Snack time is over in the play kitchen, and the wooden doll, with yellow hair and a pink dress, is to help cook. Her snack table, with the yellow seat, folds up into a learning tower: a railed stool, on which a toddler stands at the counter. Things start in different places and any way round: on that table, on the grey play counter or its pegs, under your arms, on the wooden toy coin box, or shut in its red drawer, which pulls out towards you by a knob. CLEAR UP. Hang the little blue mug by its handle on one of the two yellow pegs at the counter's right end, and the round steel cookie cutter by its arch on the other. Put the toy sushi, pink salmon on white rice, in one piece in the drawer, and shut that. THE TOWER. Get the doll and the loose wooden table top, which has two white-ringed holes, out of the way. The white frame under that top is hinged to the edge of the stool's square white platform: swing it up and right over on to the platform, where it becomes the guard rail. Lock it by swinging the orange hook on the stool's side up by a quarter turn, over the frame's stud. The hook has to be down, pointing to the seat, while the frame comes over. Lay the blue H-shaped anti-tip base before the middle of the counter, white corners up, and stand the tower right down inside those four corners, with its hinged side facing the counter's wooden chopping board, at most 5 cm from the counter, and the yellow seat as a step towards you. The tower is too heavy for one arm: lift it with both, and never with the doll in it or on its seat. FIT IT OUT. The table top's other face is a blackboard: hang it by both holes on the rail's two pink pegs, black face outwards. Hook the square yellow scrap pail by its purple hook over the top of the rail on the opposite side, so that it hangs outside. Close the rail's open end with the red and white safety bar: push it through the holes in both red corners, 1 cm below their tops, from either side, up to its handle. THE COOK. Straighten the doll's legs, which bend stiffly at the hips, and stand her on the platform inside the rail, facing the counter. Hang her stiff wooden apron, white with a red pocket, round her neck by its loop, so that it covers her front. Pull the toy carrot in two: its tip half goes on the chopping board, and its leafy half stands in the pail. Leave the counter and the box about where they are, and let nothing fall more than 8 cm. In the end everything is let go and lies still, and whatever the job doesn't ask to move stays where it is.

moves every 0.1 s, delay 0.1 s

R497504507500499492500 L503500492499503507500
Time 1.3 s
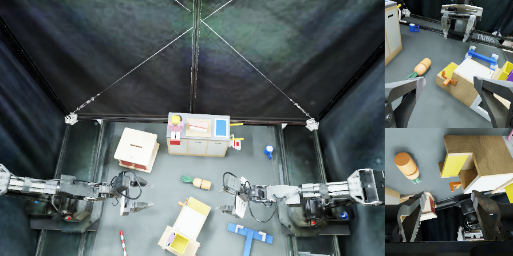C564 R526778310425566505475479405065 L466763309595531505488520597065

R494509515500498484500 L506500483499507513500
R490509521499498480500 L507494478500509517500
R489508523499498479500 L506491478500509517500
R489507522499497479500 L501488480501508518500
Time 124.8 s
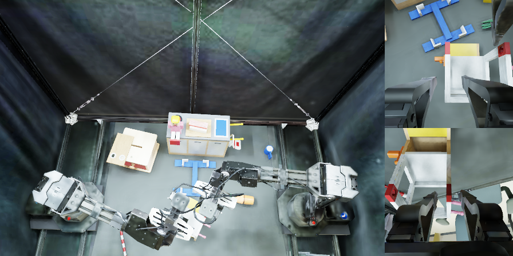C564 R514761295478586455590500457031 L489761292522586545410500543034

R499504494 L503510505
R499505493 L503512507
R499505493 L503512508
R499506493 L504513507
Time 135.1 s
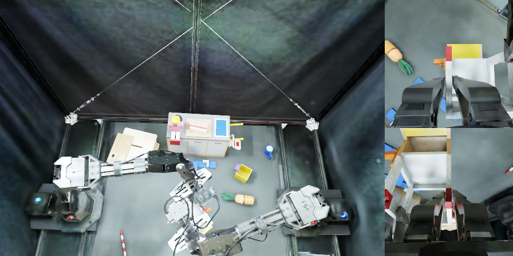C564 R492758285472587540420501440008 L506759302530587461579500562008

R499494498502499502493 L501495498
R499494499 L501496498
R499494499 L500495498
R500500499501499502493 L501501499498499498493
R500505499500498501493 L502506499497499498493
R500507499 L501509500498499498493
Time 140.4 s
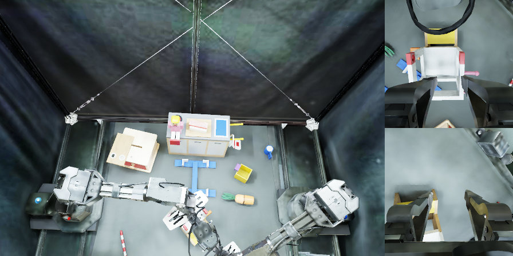C564 R517782252460592499432470433045 L495753287506599491578501562032

R507511476485498505500 L497511484506501503500
R509511474482499505500 L500526494503500501500
R507508480486499504500 L501522499
R507506482486500505500 L499511499
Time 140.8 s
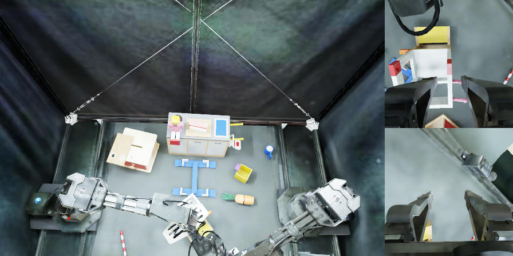C564 R520787244456588481435454440045 L494758282501600498579500561032

R507505482483502507500 L499502499
R507504483481504509500 L499501498
R506502487481506511500 L499500498
R505500495482508512500
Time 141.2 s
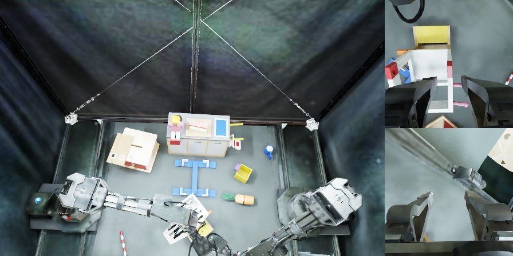C564 R522790239448578466437438454045 L494760282500600499579500561032

R505498502483510512500 L500499498
R503495512485512513500 L500499498
R503494518487514513500 L499499498
R503493526489515514500 L499499498
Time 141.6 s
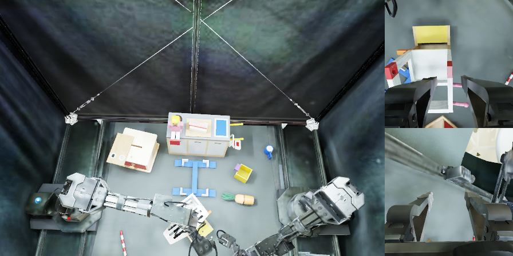C564 R524789240433562459442422477045 L494760282500600499579501561032

R503492532491515515500 L500498498
R504491537495515515500 L499499498
R506490541496516514500 L500499498
R506493529499511510500 L500499498
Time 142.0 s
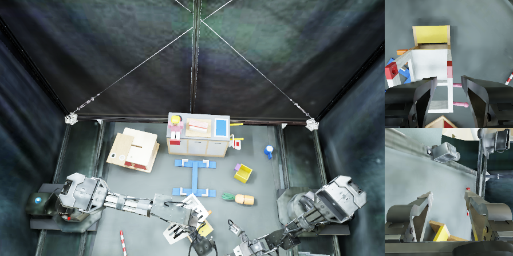C564 R525786251417545467454411497045 L494760282500600499579501561032

R507493530501510510500 L499499498
R508492535502511511500 L499498498
R509493534502510510500 L500498498
R510492534503510509500 L500499498
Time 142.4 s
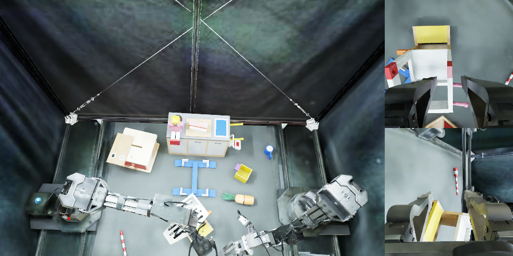C564 R526783262408533479466406504045 L494760282500600499579501561032

R512490536504511510500 L500499498
R513490536505511510500 L499499498
R512488537506510510500 L499498498
R511487539506511510500 L500499498
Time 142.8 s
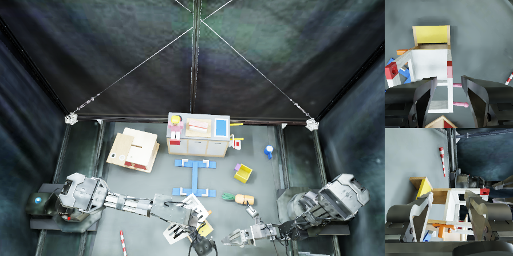C564 R530778273403521491478403507045 L494760282500600499579501561032

R510486541506512510500 L500498498
R501485542506511508500 L499498498
R492484542505510507500 L499499498
R487484542504510506500 L500498498
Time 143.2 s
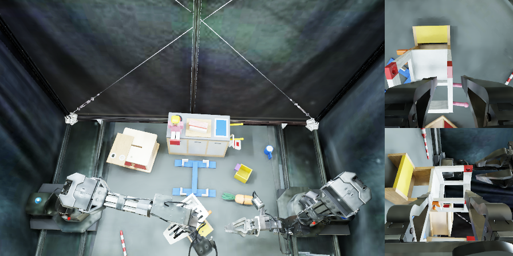C564 R532773283401510502490401506045 L494760282500600499579501561032

R491490529504507504500 L500499498
R485489524504505503500 L500499498
R480488522505503503500 L500499498
R478489526505504502500 L500499498
